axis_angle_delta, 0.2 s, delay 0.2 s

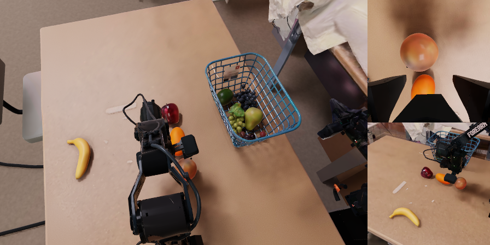R 262 -59 95, 1 -26 -97, 1 97 -26, 74. Camera 4 -15 842, 45 -13 -88, -26 -97 1

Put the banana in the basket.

position: 4.7 4.8 4.5; rotation: 0.70 0.37 -0.61 9.0; gripper: 6.2
